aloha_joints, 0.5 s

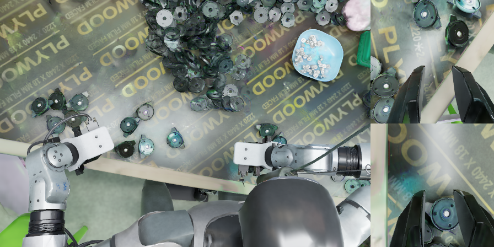R joints -83 -64 93 -44 64 49 1, 147 -77 56, 0 33 -94, 100 -2 -1, 27. L joints 42 68 38 -18 -21 11 -66, 135 284 86, 22 -42 -88, -88 -47 0, 28. Camera 130 207 874, 10 -15 -98, 9 -98 16
[0.741, 1.190, 0.671, -0.306, -0.359, 0.198, -1.156, 0.34, -1.452, -1.117, 1.626, -0.765, 1.111, 0.851, 0.025, 0.33]

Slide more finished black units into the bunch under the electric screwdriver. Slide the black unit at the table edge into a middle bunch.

[0.606, 1.212, 0.451, -0.189, -0.304, 0.098, -1.098, 0.77, -1.452, -1.117, 1.626, -0.765, 1.111, 0.851, 0.025, 0.33]
